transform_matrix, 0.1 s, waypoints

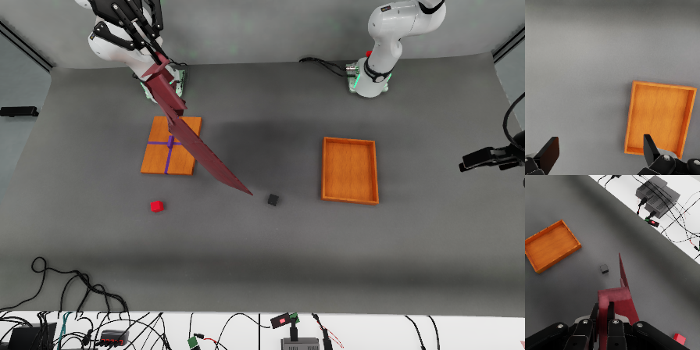R 437 -182 622, 35 38 -86, 73 -68 0, 12. L 599 545 413, -6 2 -100, 1 -100 -2, 89. Camera 800 30 941, -34 -4 -94, 0 100 -4
right matrix: 0.585 0.732 0.349 0.437 0.628 -0.681 0.377 -0.182 0.514 -0.001 -0.858 0.622; gripper: 0.012
left matrix: 0.998 0.014 -0.055 0.599 0.015 -1.000 0.024 0.545 -0.055 -0.024 -0.998 0.413; gripper: 0.089

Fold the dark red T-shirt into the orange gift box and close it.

right matrix: 0.585 0.732 0.350 0.437 0.629 -0.682 0.374 -0.183 0.512 0.001 -0.859 0.622; gripper: 0.000
